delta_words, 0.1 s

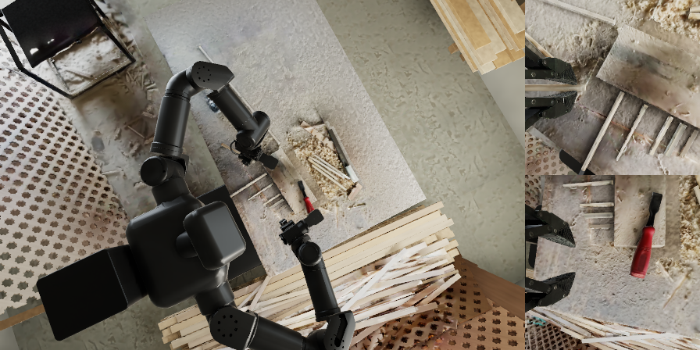R 110 1299 -57, -1 100 -1, 55 0 -84, 47. L -55 1344 262, 0 100 0, -50 0 -86, 12. Camera 1404, 0 99 14, 100 0 0

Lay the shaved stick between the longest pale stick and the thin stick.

R right 11 up 17 near 23 cw 1 open 1 L right 7 down 1 near 8 ccw 4 close 12
